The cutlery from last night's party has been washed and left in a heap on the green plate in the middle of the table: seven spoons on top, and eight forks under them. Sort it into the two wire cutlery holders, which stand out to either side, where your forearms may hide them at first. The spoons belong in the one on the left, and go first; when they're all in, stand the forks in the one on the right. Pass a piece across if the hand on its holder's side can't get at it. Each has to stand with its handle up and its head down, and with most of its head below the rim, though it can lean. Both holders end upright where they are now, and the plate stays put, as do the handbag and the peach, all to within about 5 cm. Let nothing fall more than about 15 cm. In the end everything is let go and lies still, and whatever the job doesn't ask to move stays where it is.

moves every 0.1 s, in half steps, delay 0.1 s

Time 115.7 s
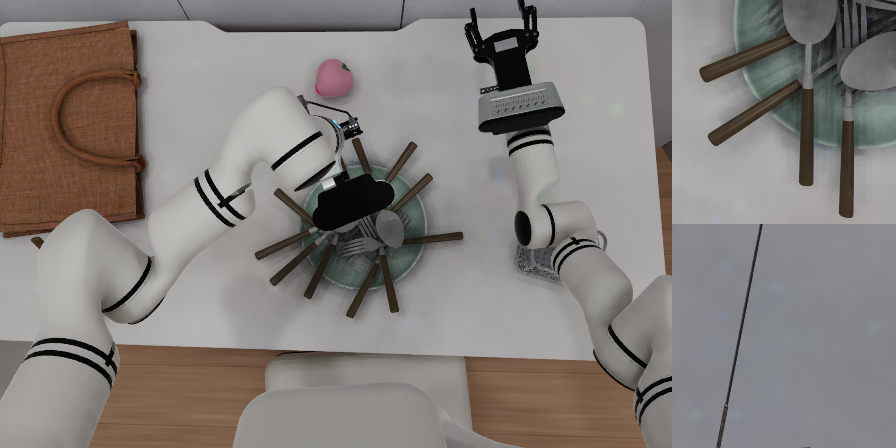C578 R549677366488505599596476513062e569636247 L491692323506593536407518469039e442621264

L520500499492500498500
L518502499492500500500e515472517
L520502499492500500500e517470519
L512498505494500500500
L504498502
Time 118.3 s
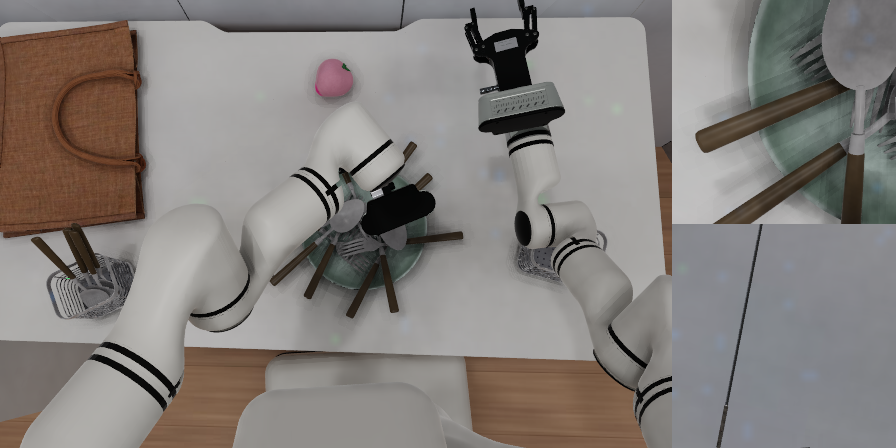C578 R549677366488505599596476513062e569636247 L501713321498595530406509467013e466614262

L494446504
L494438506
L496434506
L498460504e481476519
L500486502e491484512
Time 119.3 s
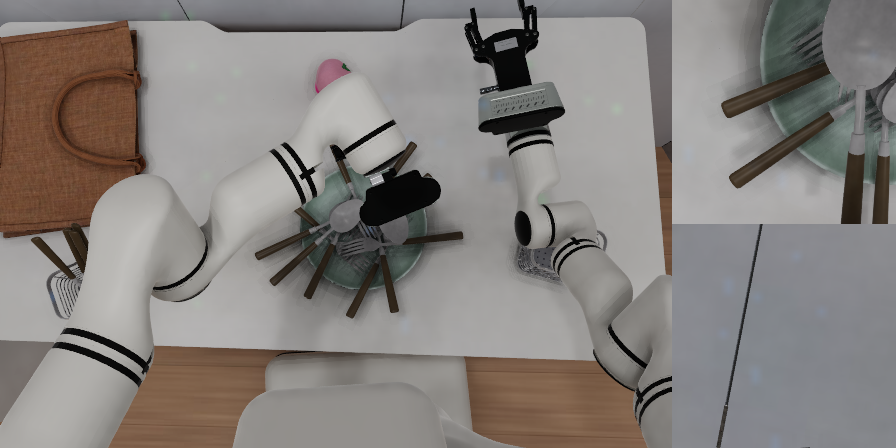C578 R549677366488505599596476513062e569636247 L500698321498595530406508467013e458609268

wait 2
L471492508504502504508
L443486515508502506500
L447492513506500506500
L449492513504500506500
L441486517506500506500
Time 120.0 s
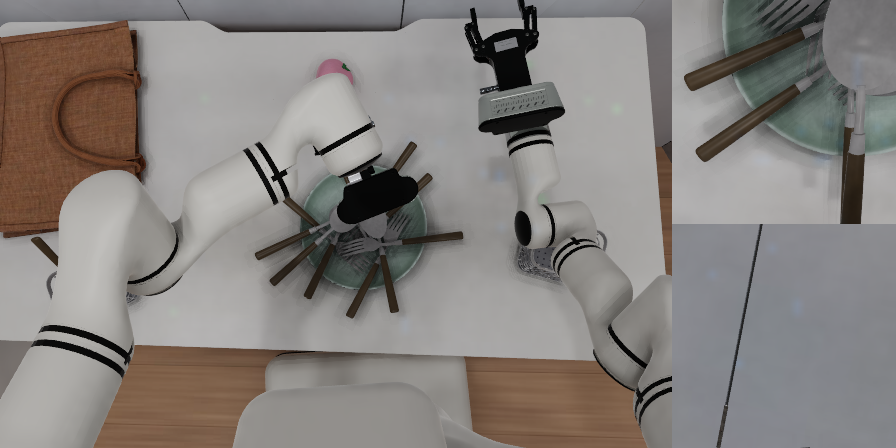C578 R549677366488505599596476513062e569636247 L492696324495594534405507469013e450610269

L425486522510500509500
L449492513506500506500
L451492511506500506500e464492504
L443484517510500507500
L427484520512500509500
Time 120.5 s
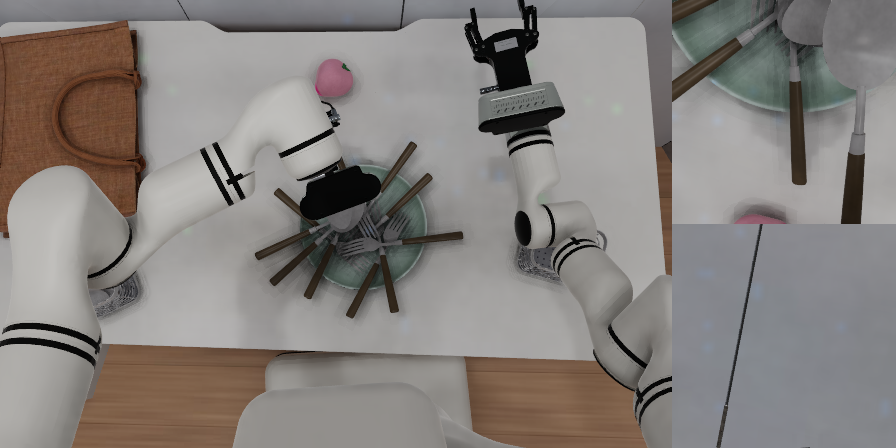C578 R549677366488505599596476513062e569636247 L478692328490591540405503470013e440609270

L449490513508500504500
L451488511510500505500
L441482517514500505500
L427480520516500507500
L449488511510498507500
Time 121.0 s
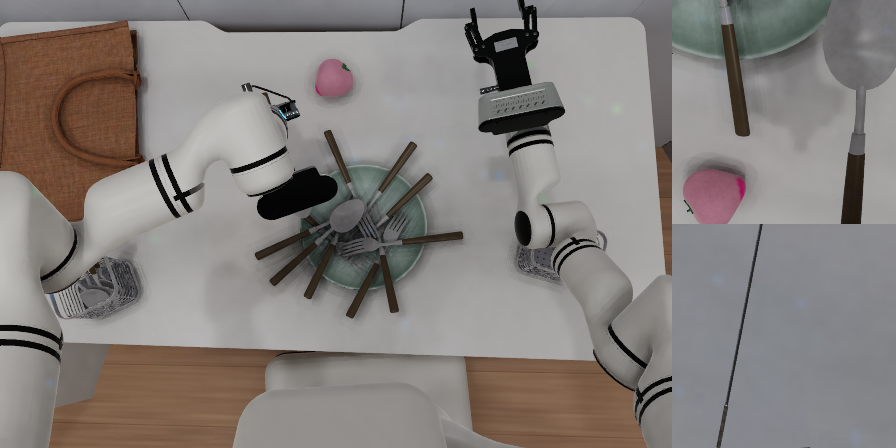C578 R549677366488505599596476513062e569636247 L463688333486586550405502470013e427609269

L453486509512498505500
L445478511520500503500
L427474514522500505500
L454486505512500505500
L456480503516498503500
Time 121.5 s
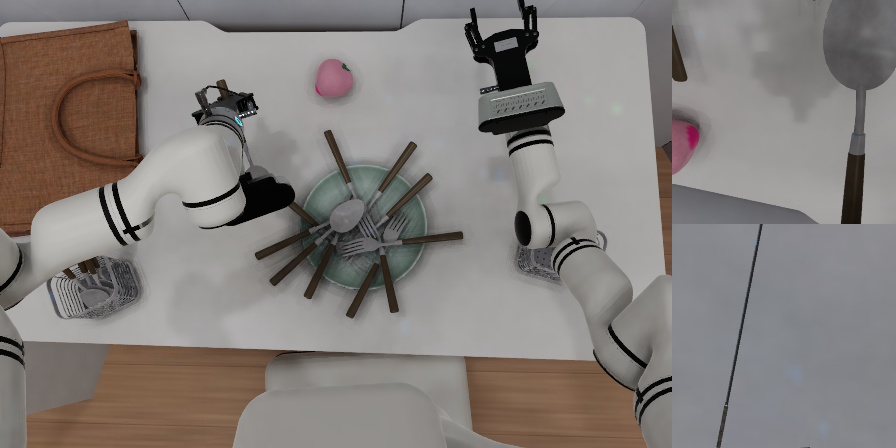C578 R549677366488505599596476513062e569636247 L449683336482577561405502470013e415609265

L448470503524498501500
L432468500524498505500
L430458492530498504500
L427446486538498502500
L428442472538498504500
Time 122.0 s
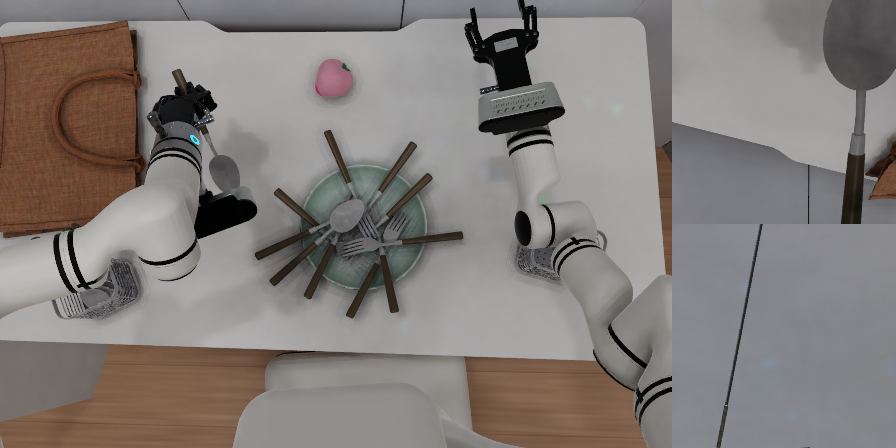C578 R549677366488505599596476513062e569636247 L435673336481560578405508470013e403610256

L434436464538498504500
L442430457538500502500
L445426451538500504500
L449424441538500504500
L456420435536500506500
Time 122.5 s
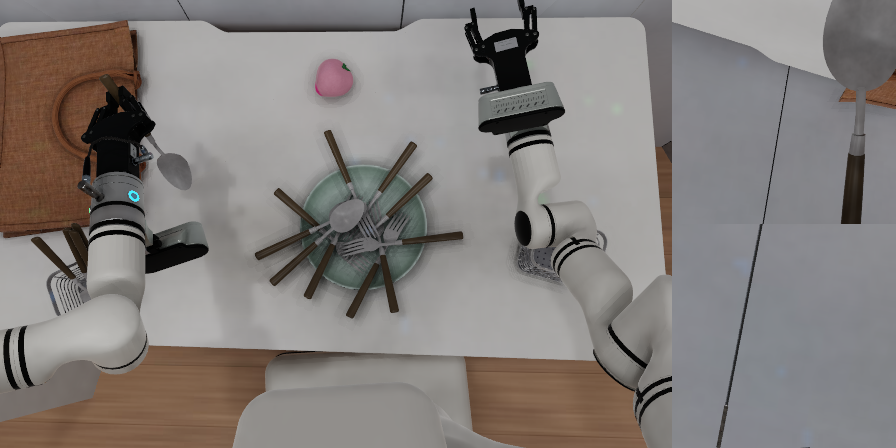C578 R549677366488505599596476513062e569636247 L420654326479528594405517474013e389612236

L456422429532502508500
L456422425532502508500e470484392
L451432419525502511500e473470384
L447442415519504513500
L452462423509504513500
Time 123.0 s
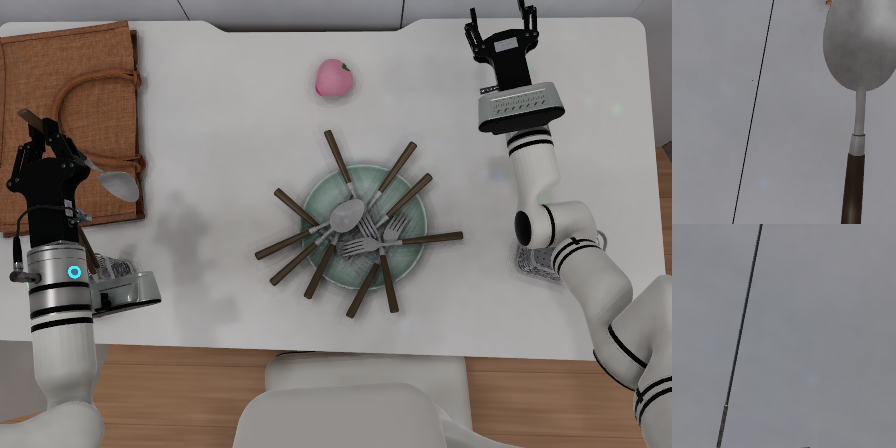C578 R549677366488505599596476513062e569636247 L409634307481499598403517482013e382607213

L458478435503502512500e492446425
L459482440501502510500e498450426
L470490460502500508500
L472498460498500508500
L467496448496502506500
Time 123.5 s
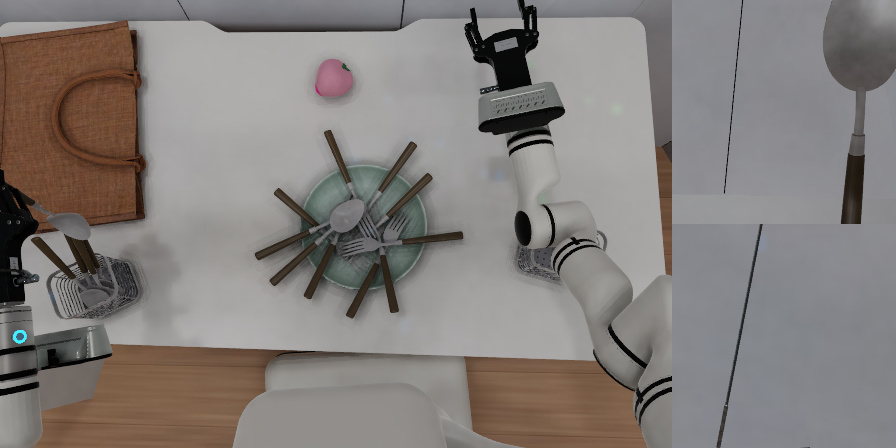C578 R549677366488505599596476513062e569636247 L400629293484495599402510484013e380594197

L458500437494500508500e509446448
L472500460498500506500e513470453
L478524469496500506500
L478544465496500504500
L480538469
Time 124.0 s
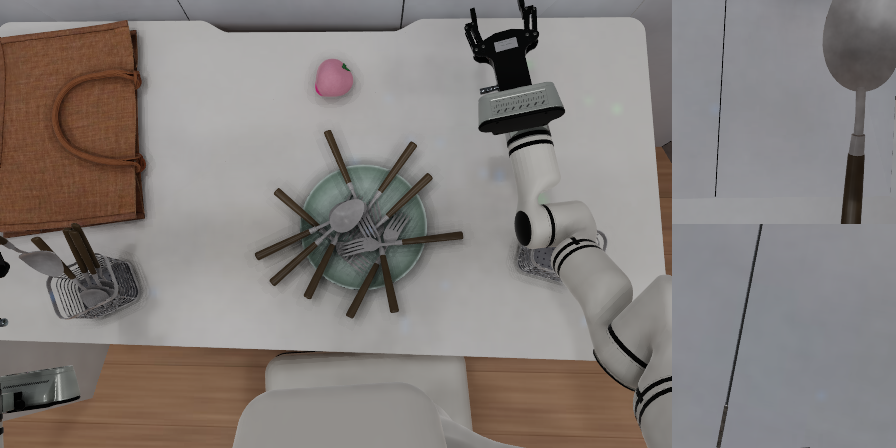C578 R549677366488505599596476513062e569636247 L392632282485498599401505485013e381588189

L493544488
L500560498e519558479
L504572500e523566479
L500544498
L502544500
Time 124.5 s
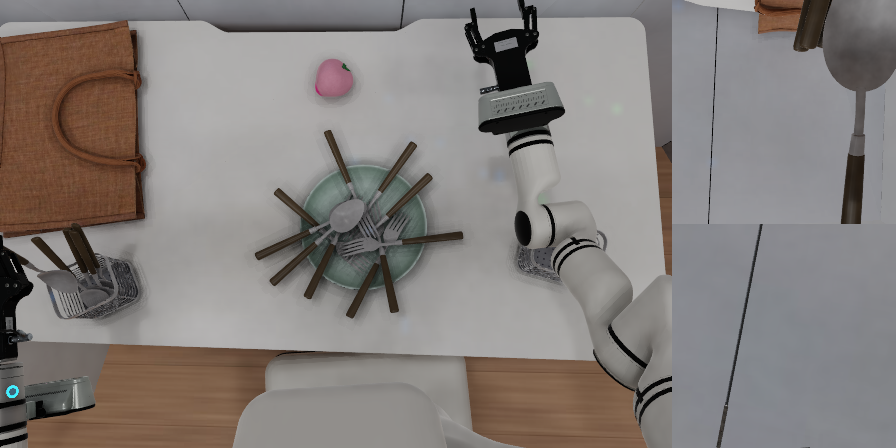C578 R549677366488505599596476513062e569636247 L390646278484499599401504484013e385599186

L504558502
L506570500
L506540500
L508540500
L508556498e532554500
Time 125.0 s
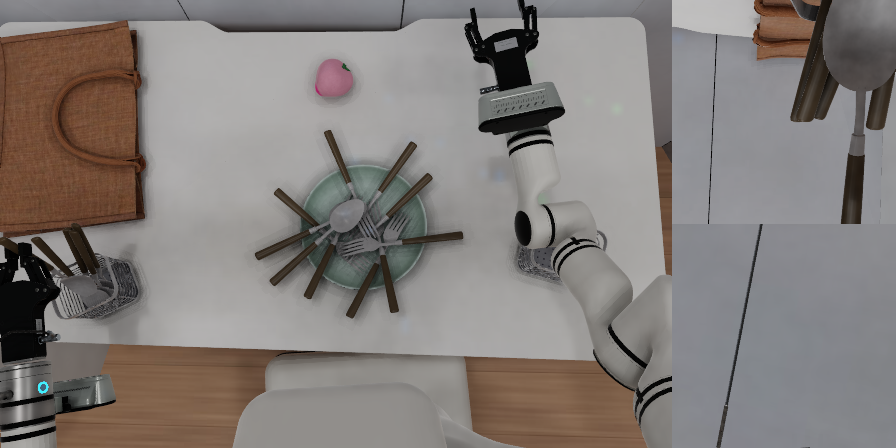C578 R549677366488505599596476513062e569636247 L390660278484499599401504484013e389610187

L510544499e528540496
L506534500
L502540498
L506540500
L508532502
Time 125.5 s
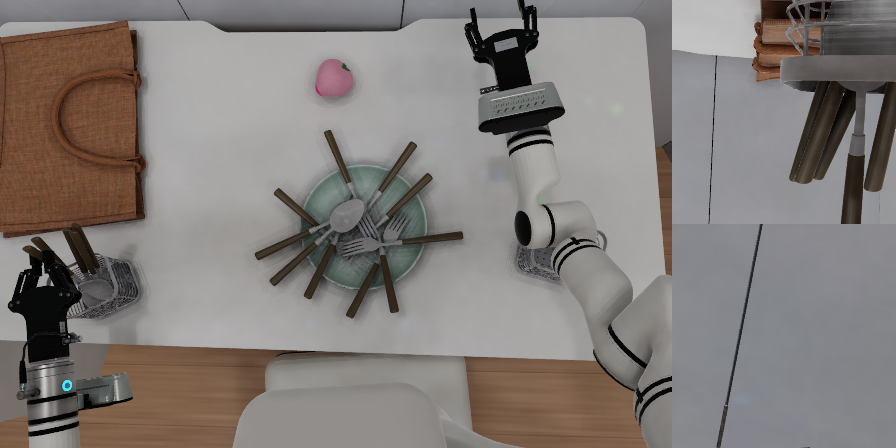C578 R549677366488505599596476513062e569636247 L391672277484499599401504484013e395620188

L506516502500500500514
L504502502500500500513
L502500502502502500509
L500500500
L504498502
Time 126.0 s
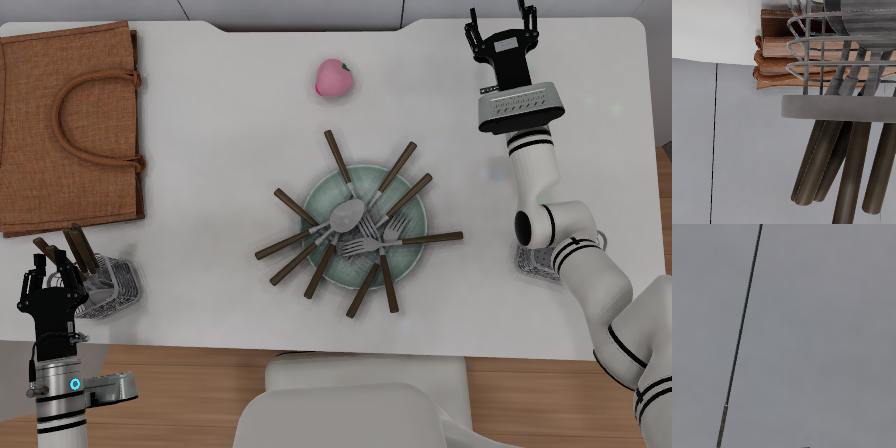C578 R549677366488505599596476513062e569636247 L391675277484499599401504484026e398623189

L506498502
hold
L502476500
L500448500
L494430496
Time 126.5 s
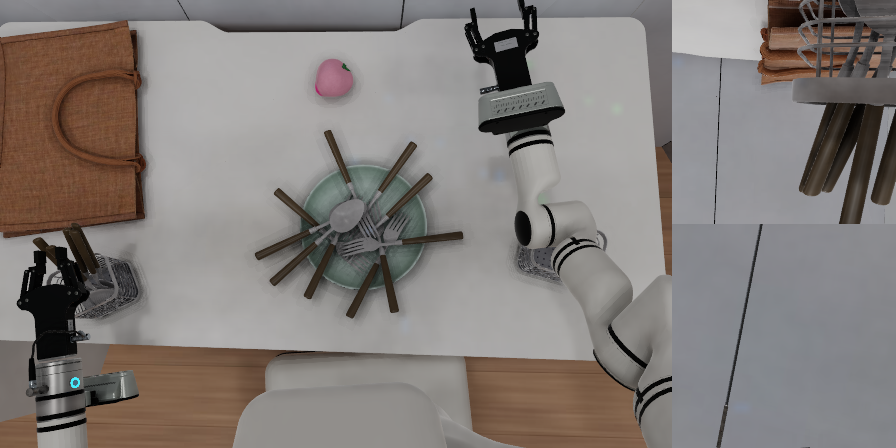C578 R549677366488505599596476513062e569636247 L392671278485498599401504485026e396621188

L494426496
L494456498
L494490498
L496502498
L496500498
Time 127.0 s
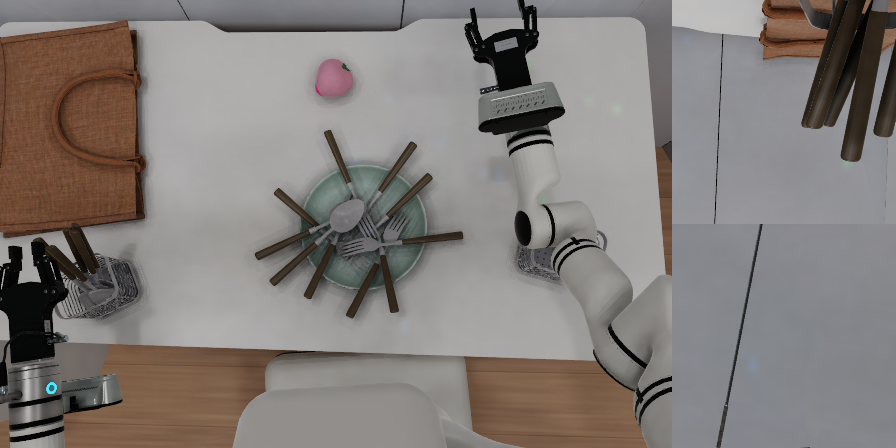C578 R549677366488505599596476513062e569636247 L392660278485498599401504485026e391611185

L496500498
L496500498
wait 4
L506504470496496494506
L511508443493494486506
L511508449493496488500
L513508449493496488500
L518510439491494483500
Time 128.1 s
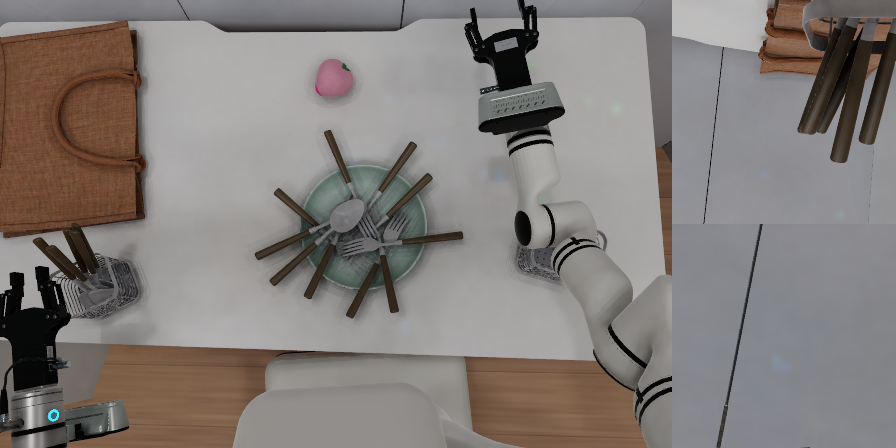C578 R549677366488505599596476513062e569636247 L393662268481504598402511481031e393608179

L518512433489492481500e525474451
L520514435489490477500e529472450
L522522435487488475500
L519518457491492481500
L520520467489492477500
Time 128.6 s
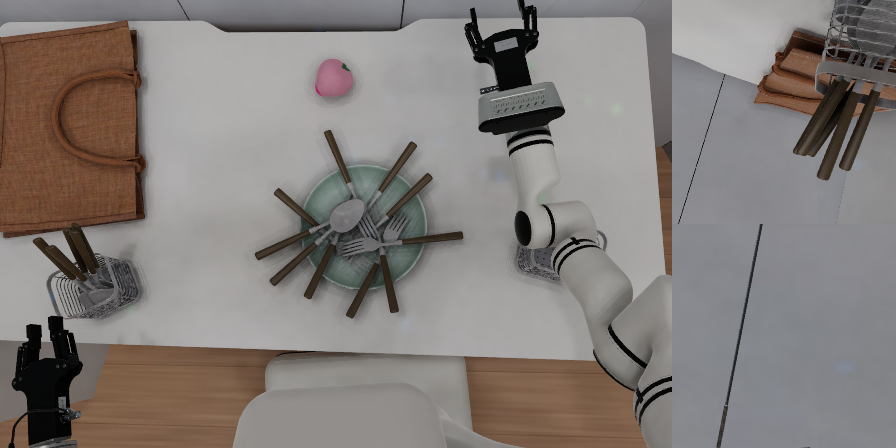C578 R549677366488505599596476513062e569636247 L398666252476517595408526472031e398602170

L524526465488488469500e526476467
L528534470486486467500e530476464
L527536480486484469500
L531536492488486467500
L532538496488486465500
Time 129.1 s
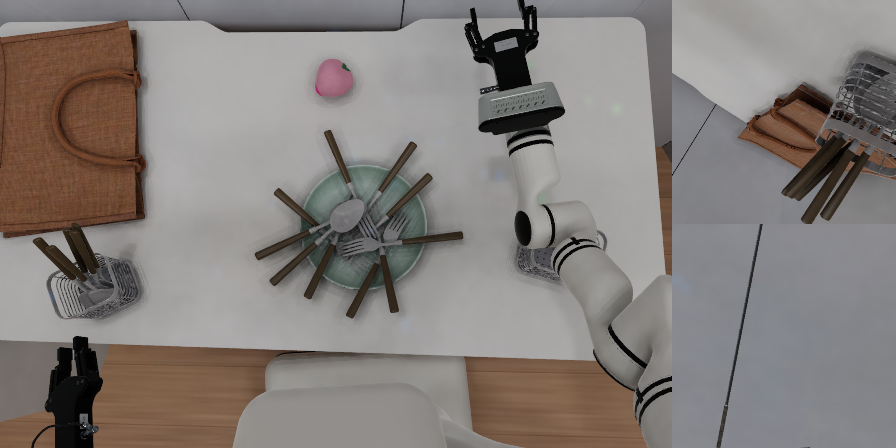C578 R549677366488505599596476513062e569636247 L404673246472535589422546458031e402598164

L532538504488486465500e513494489
L534538508490488465500e515496489
L533536510490488465500
L535536514490488465500
L537534518492488463500
